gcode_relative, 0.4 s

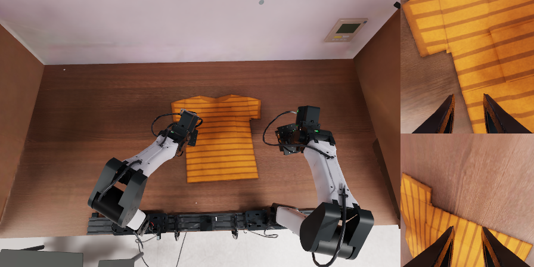R 292 -294 122, 33 4 -94, -92 -22 -33, 31. L 353 70 60, 47 -9 -88, -24 -97 -3, 32. Camera 27 30 901, 36 -2 -93, -3 -100 1

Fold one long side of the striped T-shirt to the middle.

T1 G91 G1 X5.5 Y-3.2 Z1.3 A0.3 B-0.3 C0.6 S31.9
T2 G91 G1 X7.4 Y0.0 Z-5.8 A-0.5 B0.0 C3.3 S32.2
